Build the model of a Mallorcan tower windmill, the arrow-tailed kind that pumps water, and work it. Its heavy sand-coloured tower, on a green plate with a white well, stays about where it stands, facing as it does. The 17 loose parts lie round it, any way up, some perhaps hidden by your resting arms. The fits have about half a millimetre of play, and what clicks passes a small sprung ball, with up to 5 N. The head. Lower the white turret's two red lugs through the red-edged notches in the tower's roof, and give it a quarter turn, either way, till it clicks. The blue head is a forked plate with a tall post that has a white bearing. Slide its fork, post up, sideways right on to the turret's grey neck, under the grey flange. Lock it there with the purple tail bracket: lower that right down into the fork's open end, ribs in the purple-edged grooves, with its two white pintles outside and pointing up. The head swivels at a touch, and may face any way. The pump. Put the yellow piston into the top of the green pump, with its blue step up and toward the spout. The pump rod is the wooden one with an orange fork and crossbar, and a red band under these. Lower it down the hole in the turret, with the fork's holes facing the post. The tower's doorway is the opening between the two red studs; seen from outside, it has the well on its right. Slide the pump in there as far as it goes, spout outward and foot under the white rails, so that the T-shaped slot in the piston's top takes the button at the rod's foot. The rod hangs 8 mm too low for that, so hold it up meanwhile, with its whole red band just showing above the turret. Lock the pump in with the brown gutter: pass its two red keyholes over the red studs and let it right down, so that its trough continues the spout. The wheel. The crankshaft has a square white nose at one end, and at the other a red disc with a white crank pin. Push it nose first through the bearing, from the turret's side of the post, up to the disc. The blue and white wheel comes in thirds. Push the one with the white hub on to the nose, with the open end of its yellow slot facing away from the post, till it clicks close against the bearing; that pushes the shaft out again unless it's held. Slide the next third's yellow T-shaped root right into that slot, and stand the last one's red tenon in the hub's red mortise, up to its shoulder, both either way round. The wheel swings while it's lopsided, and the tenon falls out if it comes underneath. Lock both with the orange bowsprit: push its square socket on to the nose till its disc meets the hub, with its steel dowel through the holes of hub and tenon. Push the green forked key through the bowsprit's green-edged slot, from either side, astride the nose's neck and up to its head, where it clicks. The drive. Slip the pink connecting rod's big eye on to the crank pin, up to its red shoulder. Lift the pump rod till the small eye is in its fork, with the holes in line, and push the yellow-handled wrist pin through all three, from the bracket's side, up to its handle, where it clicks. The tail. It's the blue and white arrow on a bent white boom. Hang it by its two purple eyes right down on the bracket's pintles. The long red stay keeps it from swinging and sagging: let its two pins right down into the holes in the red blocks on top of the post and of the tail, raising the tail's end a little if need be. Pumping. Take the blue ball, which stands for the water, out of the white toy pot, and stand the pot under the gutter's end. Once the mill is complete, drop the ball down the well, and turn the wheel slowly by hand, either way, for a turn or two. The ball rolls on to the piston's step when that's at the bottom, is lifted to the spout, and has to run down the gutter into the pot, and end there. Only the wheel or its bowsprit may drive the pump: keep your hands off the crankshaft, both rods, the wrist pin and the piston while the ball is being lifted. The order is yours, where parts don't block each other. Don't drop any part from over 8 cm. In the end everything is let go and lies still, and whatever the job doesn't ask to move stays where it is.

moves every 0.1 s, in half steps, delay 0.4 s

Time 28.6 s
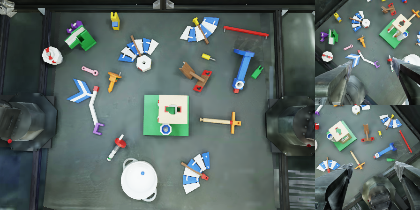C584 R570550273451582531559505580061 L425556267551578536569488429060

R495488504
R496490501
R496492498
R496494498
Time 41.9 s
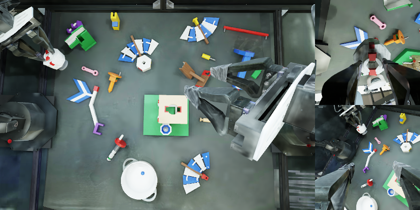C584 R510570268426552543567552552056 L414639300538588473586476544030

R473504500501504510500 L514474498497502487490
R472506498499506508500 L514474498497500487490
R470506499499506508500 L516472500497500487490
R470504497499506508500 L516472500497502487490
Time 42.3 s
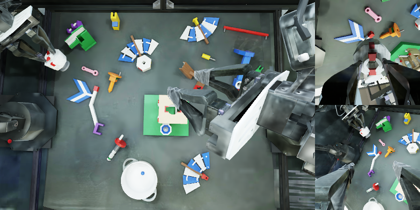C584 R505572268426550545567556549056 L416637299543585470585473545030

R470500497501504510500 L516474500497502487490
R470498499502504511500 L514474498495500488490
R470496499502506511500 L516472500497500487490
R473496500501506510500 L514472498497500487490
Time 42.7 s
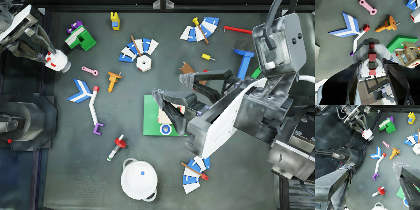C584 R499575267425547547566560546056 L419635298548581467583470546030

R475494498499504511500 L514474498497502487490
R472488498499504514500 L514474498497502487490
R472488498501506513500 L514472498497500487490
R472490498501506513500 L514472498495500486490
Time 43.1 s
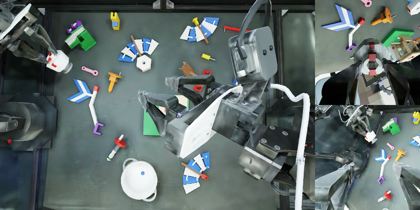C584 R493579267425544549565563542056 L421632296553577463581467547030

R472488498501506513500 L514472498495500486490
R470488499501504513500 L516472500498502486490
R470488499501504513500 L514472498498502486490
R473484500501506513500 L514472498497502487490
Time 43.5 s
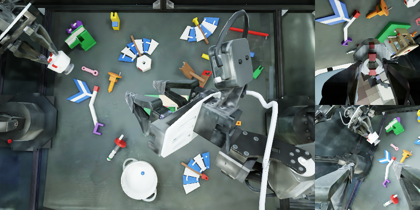C584 R489581266425542551563567539056 L423630295556573461580464548030

R472484498501506513500 L514472498497500487490
R473484497501506513500 L516472497495500486490
R473486500501506513500 L516472497495500486490
R473484500501504513500 L514472495495502486490
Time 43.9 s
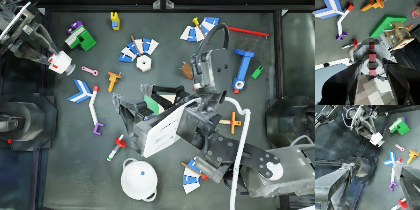C584 R483583266424539552561570536056 L425628294561567458578461550030

R472484498501504513500 L514474495495502486490
R470482497502506514500 L514474495495502486490
R472484498502506514500 L515474493495500486490
R477480498501504513500 L513476491495502486490
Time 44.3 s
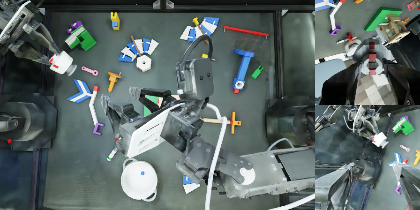C584 R478586265425536555559574533056 L427625293565562456575458551030

R489476502502502509500 L516472488493502482490
R498472501502502506500 L519468486491502481490
R503468503502502506500 L524466485489502478490
R504470502501500507500 L525464483489502478490
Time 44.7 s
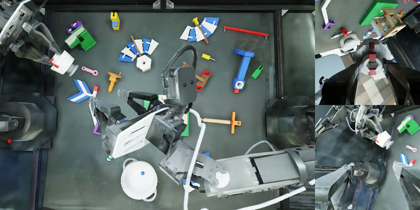C584 R472588265425533557556577530056 L429623292568556454573456553030

R504472502502500506500 L519470486491504481490
R505472503502500506500 L520470483491504481490
R505474503 L521468482490504479490
R506478500 L524464482489504478490
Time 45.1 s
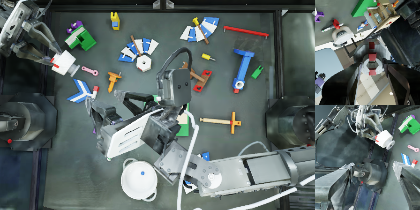C584 R471588265425532557556577530056 L433619291574546451567452556030

R506480500 L525464481487504476490
R504484499 L519470486491502481490
R503492500 L518468484491502481490
R502496499 L521466484490502479490
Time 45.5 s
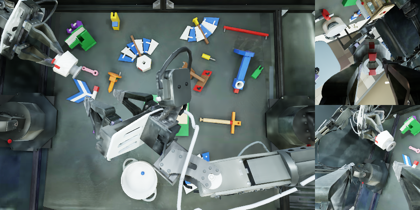C584 R470587265424531557555578531056 L436615289577536448563449559030

L523464480489504478490
L523462480487504476490
L518468484491504481490
L517468486491502481490
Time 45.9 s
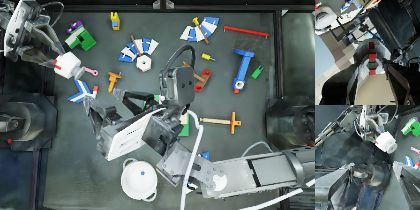C584 R471585265424530557554578531056 L439611287580525446558447562030

L518466484490502477490
L522464483489502475490
L521462482489504475490
L517468486491502481490
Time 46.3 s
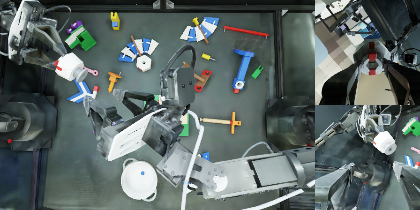C584 R471585265424530557554578531056 L442608285581516444554446564030

L514468485491502481490
L514468488491502481490
L514468485493502480490
L514470485494502481490
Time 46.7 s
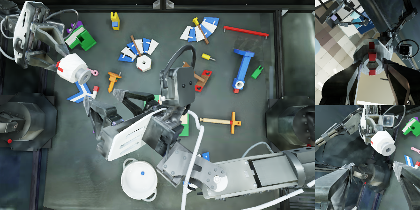C584 R471585265424530557554578531056 L447604282582502443549445568030

L512470487493502482490
L511472488493502482490
L508476491495502486490
L506478492495502486490
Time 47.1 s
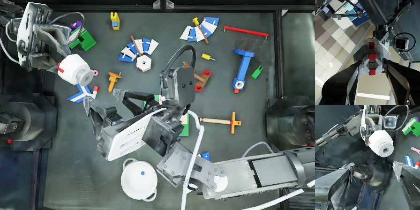C584 R471585265424530557554578531056 L449601281582493443544445571030

L505478490495502486490
L506476489495502486490
L506478492495502488490
L503478492496502490490
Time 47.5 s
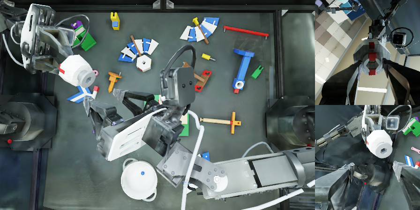C584 R471585265424530557554578531056 L451598280581486443541445573030

L503480492498502489490
L502480493498502489490
L503480492498502489490
L503480492496502490490
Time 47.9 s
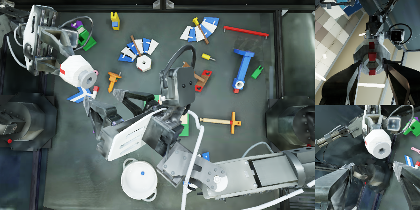C584 R471585265424530557554578531056 L453597279580482443540445574030

L503482492496502490490
L502482493496500490490
L502482493498500489490
L502480493498500489490
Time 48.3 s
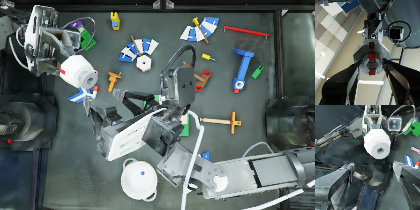C584 R471585265424530557554578531056 L453595278580479443538446575030

L502480493498502489490
L502480493498502489490
L500482494498502489490
L499484496499500490490
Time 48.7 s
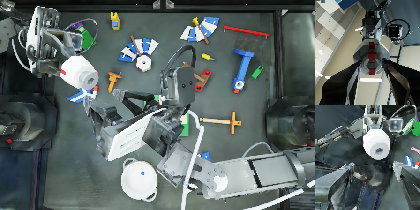C584 R471585265424530557554578531056 L454595277579475444537446576030

L496486495499500493490
L496488495500500494490
L496488495500502494490
L496486495500502494490
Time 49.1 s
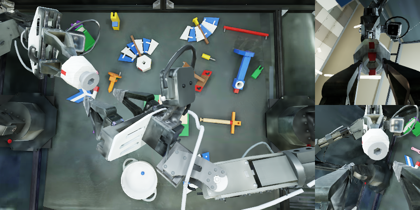C584 R471585265424530557554578531056 L455593277578472444535446576030

L497490497
L499492498
L500494497
L499494498
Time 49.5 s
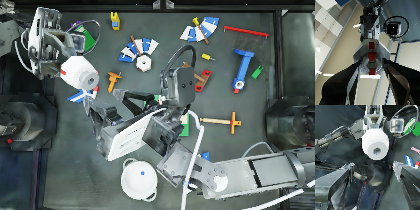C584 R471585265424530557554578531056 L455593277578472444535447577030

hold
hold
hold
hold
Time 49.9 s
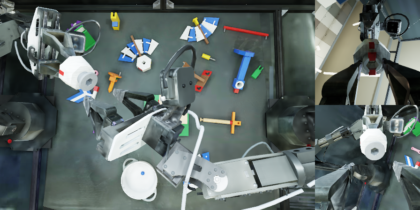C584 R471585265424530557554578531056 L455592276577470444535446577030

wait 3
R492504507
R486506515
R480510517
R480516523
R479522521502502499500
R479520518
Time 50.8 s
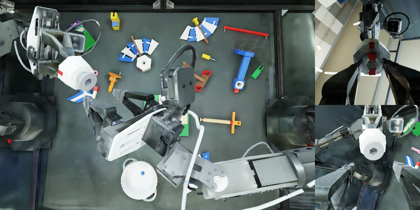C584 R471584265423529557553579531056 L455592276577470444535446576030

R481522514
R481520514
R482518513
R482518516
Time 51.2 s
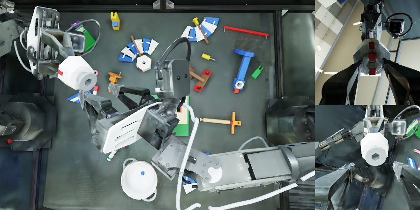C584 R468584268423528557552579531056 L455592276577470444535446576030

R483518514
R486518515
R486518515
R486516512
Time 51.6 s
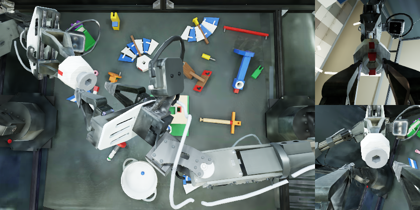C584 R467585268423528557552580531056 L455592276577470444535446576030

R485520510
R486518512
R486518512
R486518512
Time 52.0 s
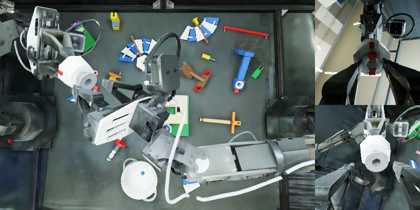C584 R465586270423528557552580531056 L455592276577470444535446576030

R486518512
R486516512
R488516511
R486518512
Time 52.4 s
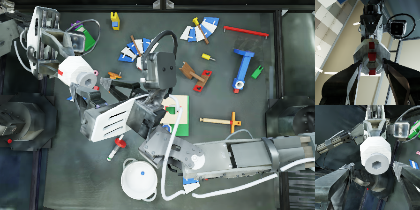C584 R464586271423528557552580531056 L455592276577470444535446576030

R488518511
R489518509
R492516507
R494516508
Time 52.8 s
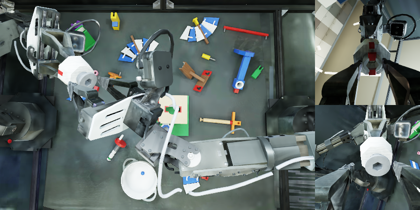C584 R463586271423528557552580531056 L455592276577470444535446576030

R494516508
R494516508
R495510504
R495506504
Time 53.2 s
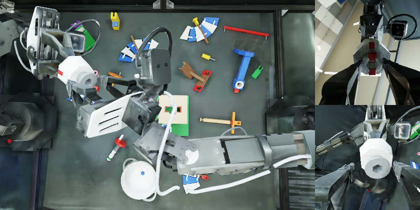C584 R463587272423528558552580530056 L455592276577470444535446576030

R498502501
hold
hold
R501502502500500500460
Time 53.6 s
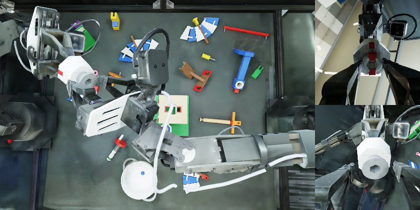C584 R462588272424529558553579531056 L455592276577470444535446576030

R501502502500500500460
R500502500498500501460
R500502500500500500463
R500500500500500500463
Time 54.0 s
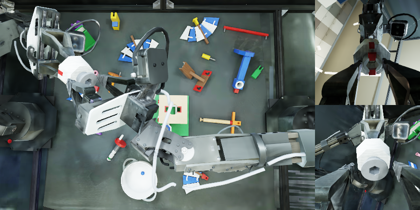C584 R462588273424529558553579531042 L455592276577470444535446576030

R500500500500500500463
hold
hold
hold
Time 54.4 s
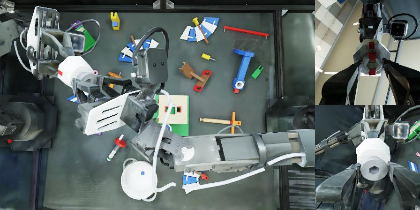C584 R462589273424529558553579531038 L455592276577470444535446576030

hold
hold
L502500499500500500514
L502502499500500500514
L500500500500498500512
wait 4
L488504508
